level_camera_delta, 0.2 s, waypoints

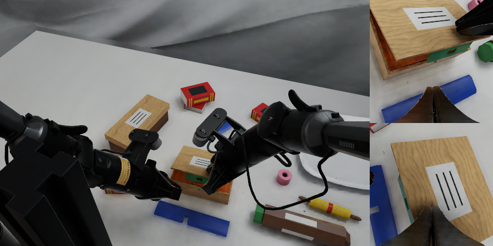R 58 526 382, -40 87 29, 59 0 81, 0. L -23 542 344, 66 71 22, 68 -45 -58, 0. Camera 616, 0 72 70, 100 0 0

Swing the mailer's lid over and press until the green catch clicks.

R488524495499501501500 L499499500501501499500
